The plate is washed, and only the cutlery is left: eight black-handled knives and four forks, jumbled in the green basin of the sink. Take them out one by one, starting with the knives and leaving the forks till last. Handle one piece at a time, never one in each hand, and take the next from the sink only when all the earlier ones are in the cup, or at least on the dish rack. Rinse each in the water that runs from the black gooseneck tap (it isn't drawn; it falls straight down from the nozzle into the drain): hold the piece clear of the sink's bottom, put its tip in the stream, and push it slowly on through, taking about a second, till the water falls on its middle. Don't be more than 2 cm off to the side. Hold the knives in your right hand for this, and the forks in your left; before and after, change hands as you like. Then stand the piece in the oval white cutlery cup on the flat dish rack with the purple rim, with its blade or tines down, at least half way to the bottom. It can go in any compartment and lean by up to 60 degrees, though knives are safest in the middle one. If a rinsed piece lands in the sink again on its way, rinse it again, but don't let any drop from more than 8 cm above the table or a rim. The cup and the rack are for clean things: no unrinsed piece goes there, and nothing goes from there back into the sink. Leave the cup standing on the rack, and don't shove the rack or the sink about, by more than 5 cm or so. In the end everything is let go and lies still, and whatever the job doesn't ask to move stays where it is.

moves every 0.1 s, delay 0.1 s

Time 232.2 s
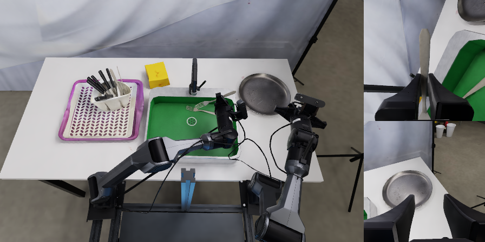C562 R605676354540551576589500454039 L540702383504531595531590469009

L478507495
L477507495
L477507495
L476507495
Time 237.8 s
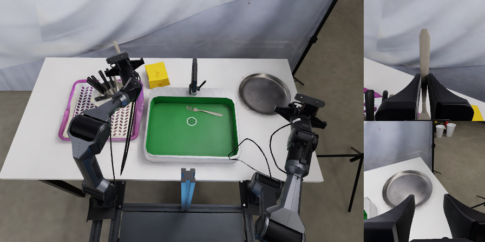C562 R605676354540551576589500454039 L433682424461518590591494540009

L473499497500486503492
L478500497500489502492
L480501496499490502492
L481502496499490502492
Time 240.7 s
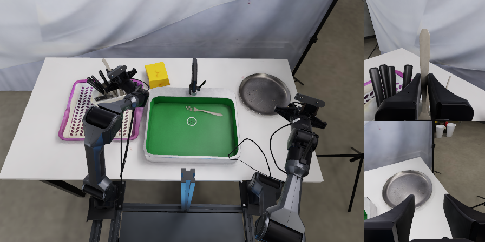C562 R605676354540551576589500454039 L420700417433517572573500568009

L509513497
L508510497
L507510498
L506509498
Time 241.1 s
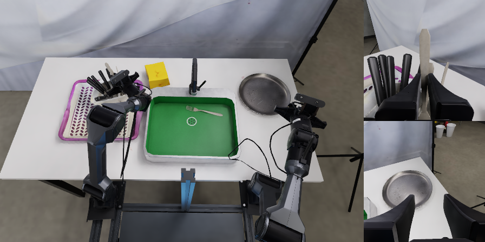C562 R605676354540551576589500454039 L421704416433516572573500568009

L506509499
L506510499
L506509499
L505506499
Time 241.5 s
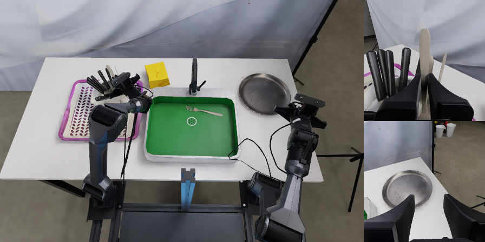C562 R605676354540551576589500454039 L422707415433516572573500568009

L504504500
L504502500
L504501500
L504501501
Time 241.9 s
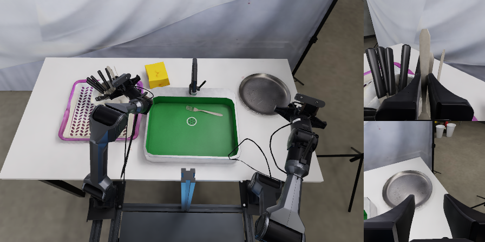C562 R605676354540551576589500454039 L422708415433516572573500568009

L504501501
L504500501
L503500500
L503500500
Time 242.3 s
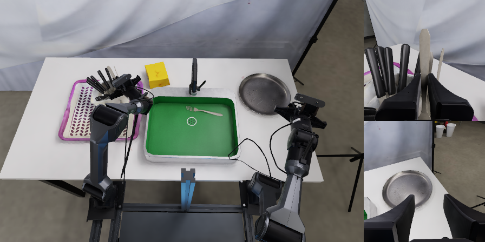C562 R605676354540551576589500454039 L422708415433515573574500568009

L502500501
hold
hold
hold
R496505504497497501490 L500499500500500500526
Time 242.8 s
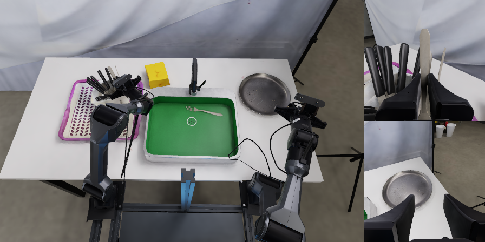C562 R605676354540551576589500454039 L423708415433515573574500567009

R492509509493494501490 L500499500500500500526
R484515514488489501494 L500499500500500500518
R477520519484486502500
R473523520482483501500 L504496496
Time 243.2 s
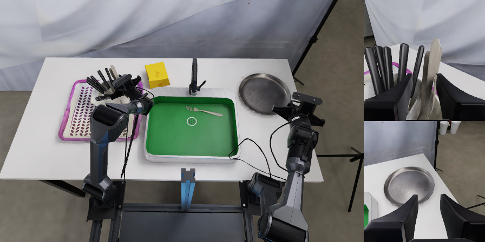C562 R602678356535556575591496460030 L423708415434515573574500567034

R472523520481482501500 L508493491
R471523518482481500500 L513487484499501498500
R469522518482480499500 L514483477499502497500
R468522516483480499500 L510483476497506494500
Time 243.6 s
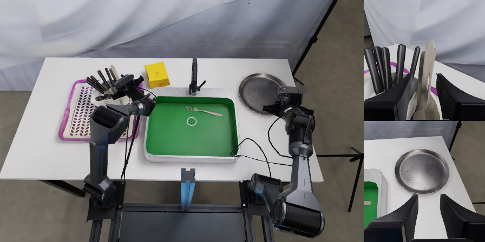C562 R594685362521571567597490480030 L427705413436515575576498565034

R468522515483480498500 L505484479496509492500
R467523514483480498500 L501488483495513490500
R467521514484479498500 L499490486495515489500
R467521513484479497500 L496491488495517489500
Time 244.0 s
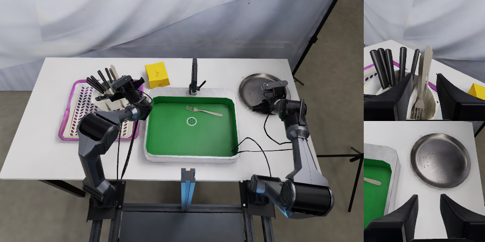C562 R585693366510582556599485504030 L430699406446523581582493556034

R466521513485479497500 L495490488495518489500
R465521512485478497500 L494490486495518490500
R466522511486478496500 L494491484495518491500
R465522511486478496500 L494491482495517493500
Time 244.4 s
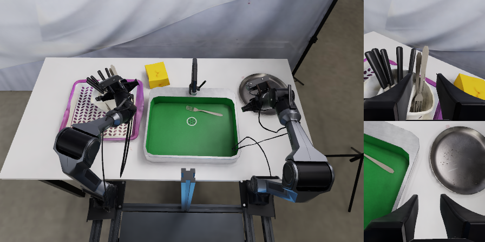C562 R575699371502590543594483530030 L429695402466532589590485540034

R464522510487478496500 L495491479495517494500
R464521510487477495500 L495491476494516497500
R464521509488477495500 L494491474494516498500
R464522509489477494500 L493492472493514500500
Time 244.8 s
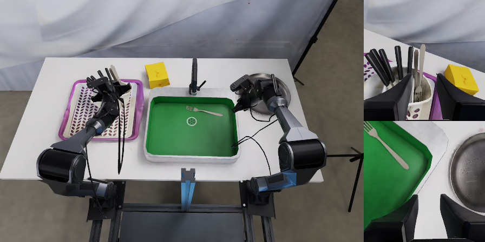C562 R565706375498595531583484554030 L427690395486537592595480523034

R465523508489476494500 L492493469492513502500
R465523508490476494500 L491492467491512504500
R465524508491476493500 L490492466491511506500
R465525508492476493500 L490493465491509508500
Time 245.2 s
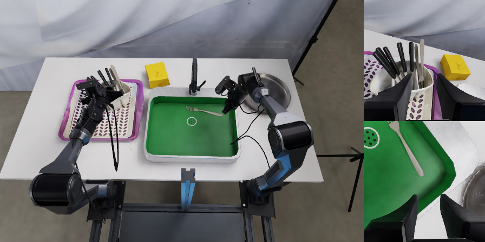C562 R554713379497598520565486575030 L424686386498544590598483511034

R466526508492476493500 L489494465490507508500
R478517505494483495500 L492496476493504505500
R481517503495485495500 L492494479494502504500
R483517503496487495500 L491492481496501503500
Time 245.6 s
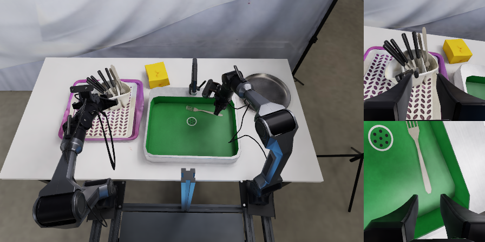C562 R544721383499599514545488589030 L422685375501553585600492503034

R483519503496487495500 L490491480496500504500
R487513501497490496500 L494493486497500502500
R491512500497493497500 L495493489497500502500
R493512500498494498500 L495494490498499502500
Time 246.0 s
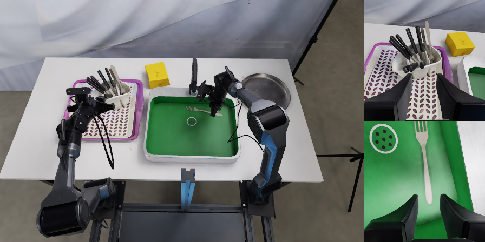C562 R540725384501599512535488593030 L419684370500557582600497502034

R494512500498495498500 L495493490498499501500
R494512500498495498500 L495494491
R494510501499496498500 L495494492499499501500
R493509502500496498500 L496494492499500501500
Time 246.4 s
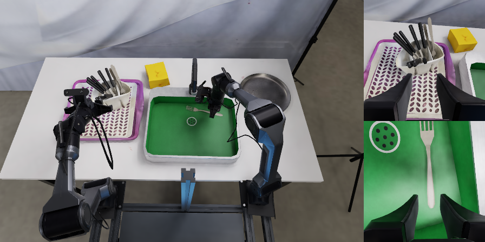C562 R539729384503600510532490594030 L418683367498559581600498503034

R493509503500496499500 L496493492
R493509503500496499500 L496494493499500502500
R495506502500496499500 L498494495
R496503501 L499495498
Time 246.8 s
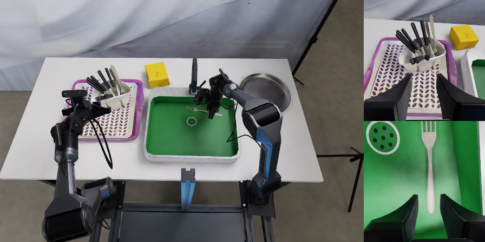C562 R538732384503600509529490595030 L417683364497561579600501503034

R496501501 L500495499
R497501501 L500496500
R497501501 L500495500
R498501500 L500496500
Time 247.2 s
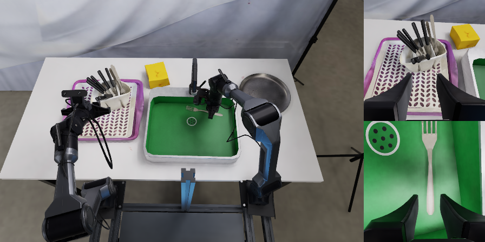C562 R538732385503599510528490596030 L417682364497561579600501503034

L500498500
hold
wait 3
R500508501
R500514502
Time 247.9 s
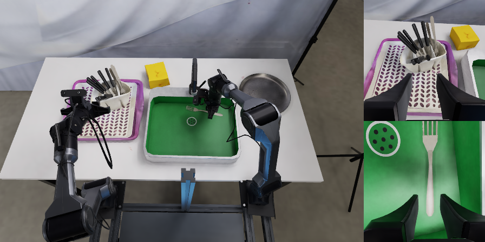C562 R537732385504599510526490596030 L417682364497560580600501503034

R500517503
R501516503
R502514502
R502512501
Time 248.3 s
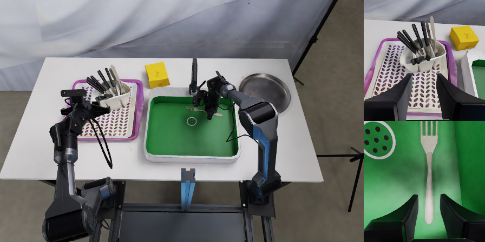C562 R537737386504599510526489596030 L417682364497560580600501503034

R502512500
R502512500
R503512500
R503509499
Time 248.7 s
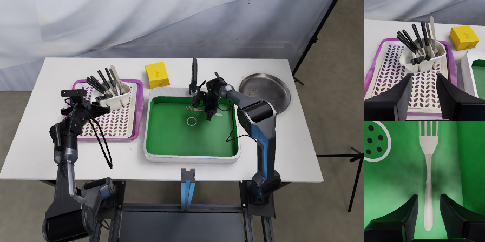C562 R536740387504599510526489596030 L417682364497560580600501503034

R503506499
R503504498
R503503498
R503503498
R503503498
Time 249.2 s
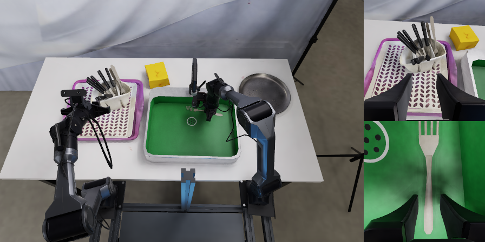C562 R536741387504599510526489596030 L417682364497560580600501503034

R503502499
R503501500
R502501500
hold
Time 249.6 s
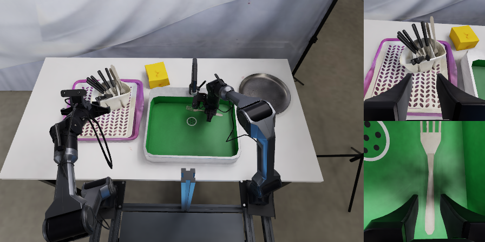C562 R537742386504599510526490596030 L417682364497560580600501503034

hold
hold
hold
R500499500500499500470
R500499500500499500470
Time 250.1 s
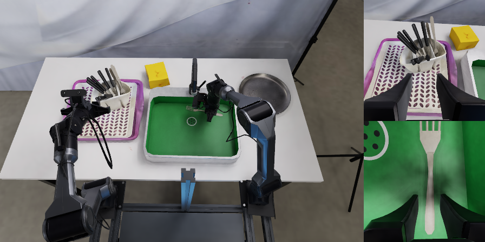C562 R537742386504599510526490596022 L417682364497560580600501503034

R500500500500499500485
R500500500500500500490
R500499500500500500490
R500500500500500500490
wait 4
R500492500 L505502501501499496508
R500484500 L509503503502498493508
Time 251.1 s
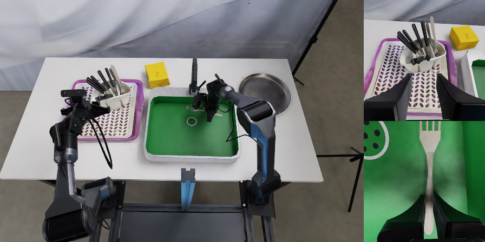C562 R537742386504599510525490596010 L417682364497560580600501503036

R500470499 L516506505504497488500
R499457499 L521508506505496485500
R495452498501502503490 L523508506505496483500
R490452495501504505490 L523507506505495482500
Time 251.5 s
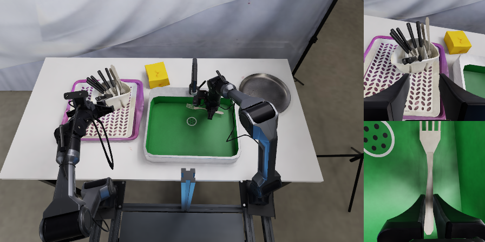C562 R537734386504599510525489596010 L421684365502557582599488506041

R482464492501509510490 L522507506505495482500
R474475490501515515490 L522507506504495482500
R469485491501519518490 L521507505503495482500
R468492491500520518490 L521507504503494481500
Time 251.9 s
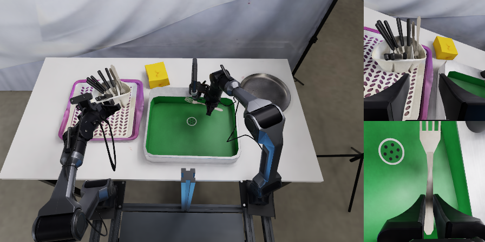C562 R533724384494599511538492592010 L430686367509551585593466511041

R468495493500521518490 L520509503502494481500
R468495493500521518490 L519510503501494481500
R469495493500521518490 L518510502500494482500
R469494494499521518490 L518510502499494482500
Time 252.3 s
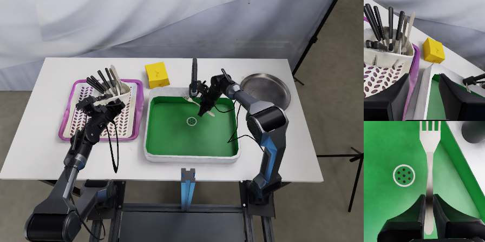C562 R525725381482598512557500582010 L436687368513547587585449515041

R470494494499522517490 L517511501499494482500
R470493495498522517490 L517511501498494482500
R471493495498522517490 L516511500498494483500
R472493495497522517490 L516511499498493483500
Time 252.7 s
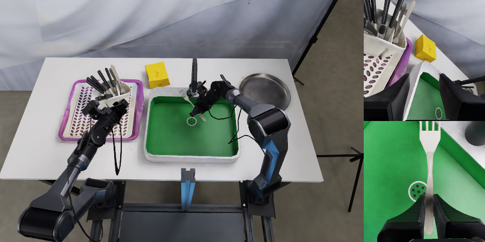C562 R516725378468593516575514564010 L442690368517544588569431521041

R472492495497522517490 L516511499497493483500
R472492495497522517490 L515512498497493483500
R472492495497522517490 L515512497496493483500
R472492495497522516490 L515512497496493483500
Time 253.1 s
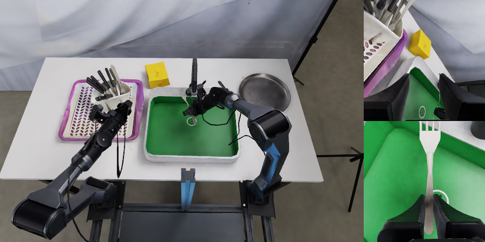C562 R509725376460589520584527546010 L447692368519542589554420526041

R471492495497522516490 L515512496496493484500
R470492496497523516490 L515512496496493484500
R470491495497523516490 L515512495495492484500
R469490495498523516490 L515513494495492484500
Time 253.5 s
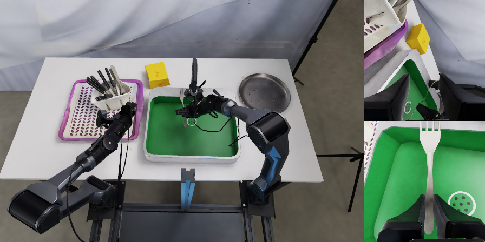C562 R501725374453584527588542524010 L452694367520542589535412533041

R470488494499523516490 L514513493495492485500
R471487494500523516490 L514514492494491485500
R473485493500524516490 L515513491495491486500
R476484493500524515490 L514513490494491486500
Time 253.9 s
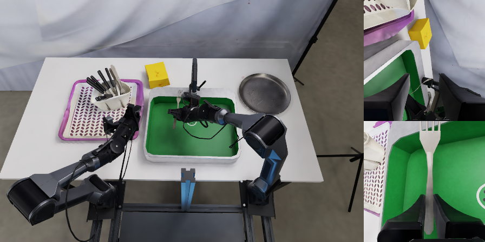C562 R491724371449577538583555501010 L457697365520542588514410540041

R479482493499524515490 L513513490495491486500
R482481493499523515490 L513513489495491487500
R485481492499523515490 L513513488495491488500
R487480492499523516490 L513513487496491489500
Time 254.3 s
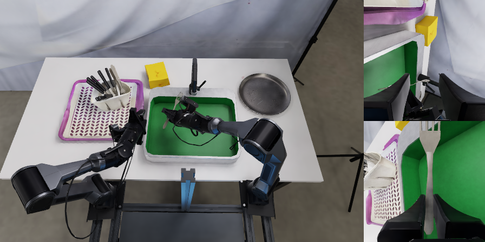C562 R484720369450570551572566480010 L462700361518544588494411546041

R489479491498523516490 L513512486497491489500
R491479490498523516490 L513511486497491489500
R492479489498523516490 L513510486498490490500
R492477489498523516490 L514509485499490490500
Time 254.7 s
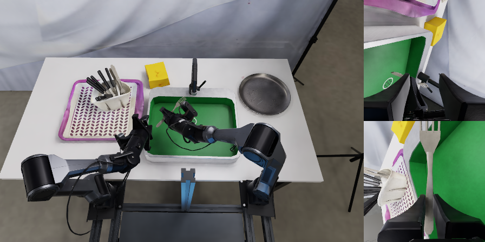C562 R480715366455564563552576461010 L466704356514546588476416548041

R493480493499515512490 L516509489501490490500
R495485497500508508490 L517509493502491490500
R496489499500503505490 L514509504502494493500
R496490500501502503490 L511508513502497496500
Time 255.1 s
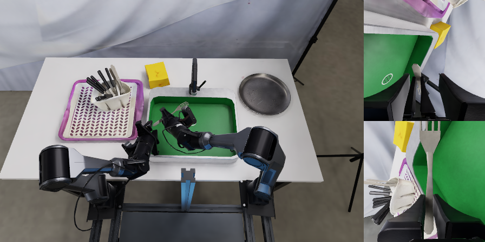C562 R479713365458561567540579454010 L470708354509545589461419545041

R495490500 L509507516
R495490500 L508503512
R496492499 L508504509501503501500
R497495499 L508504509501503501500
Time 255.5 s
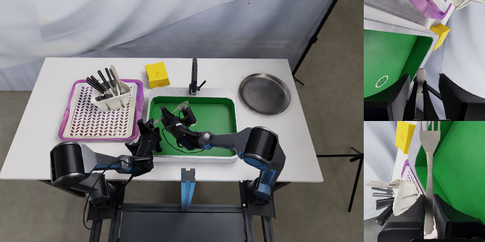C562 R479711365459560568538580453010 L470710358507544590459419542041

R499498499 L508505509500503501500
R499499500 L508504509500503501500
L508504508500503501500
L508505508500503501500
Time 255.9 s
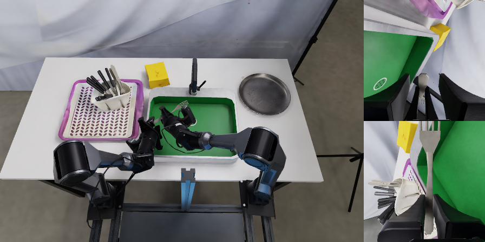C562 R478710365458559569538580454010 L471711361507544590460419543041

L508504507
L507503504
L507502502
L506501501
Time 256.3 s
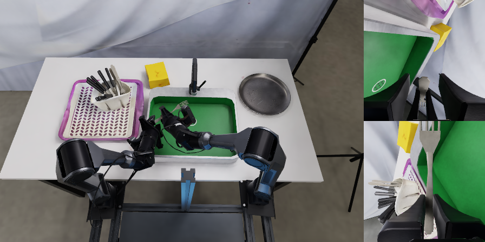C562 R478710365458559569538580454010 L471712362508544590460419543041

L506501501
L506501501
L506501500
L505501500
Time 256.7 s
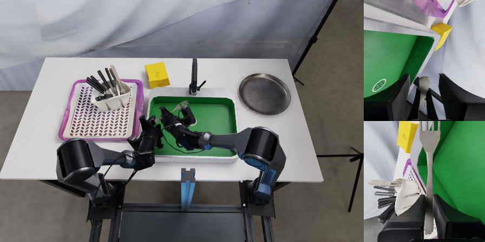C562 R478710365458559569538580454010 L472712363508544590461419543041

L503501500
hold
hold
hold
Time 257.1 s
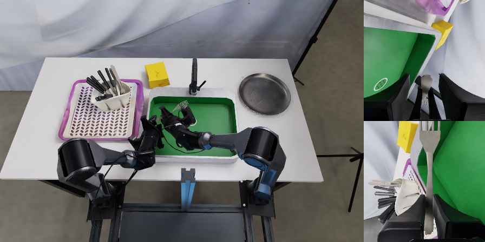C562 R478710365458559569538580454010 L473712363509544589461419544041

hold
L500500500500500500460
L500500500500500500460
L500500500500500500475
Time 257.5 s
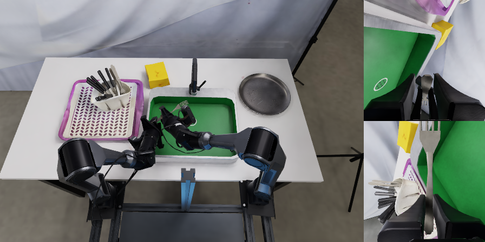C562 R478710365458559569538580454010 L472712363509543590461419543020

L500500499500500500487
L500500499500500500487
L500500500500500500487
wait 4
R500500500500500501531
R500500500500500501531
R500500500500499500522
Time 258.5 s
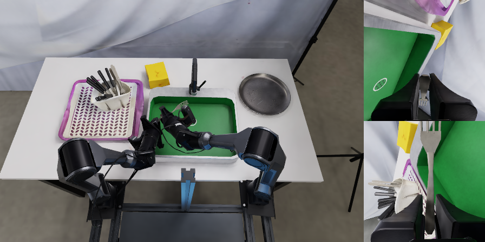C562 R478710365458559569538580454027 L472712363509544590461419543014

hold
hold
hold
R500502499
